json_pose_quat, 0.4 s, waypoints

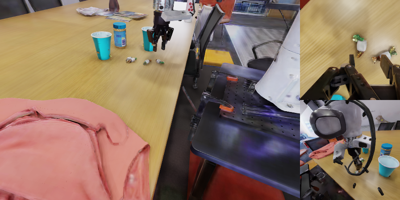R 485 -184 76, 0 1 -100, 50 86 1, 47. Camera 189 584 378, 31 -74 -60, -90 -43 5
{"arm": {"position": [0.485, -0.184, 0.076], "rotation": [0.001, 0.260, 0.965, 0.004], "gripper": 0.047}}

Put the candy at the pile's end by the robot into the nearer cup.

{"arm": {"position": [0.477, -0.181, 0.018], "rotation": [0.001, 0.281, 0.960, 0.001]}}
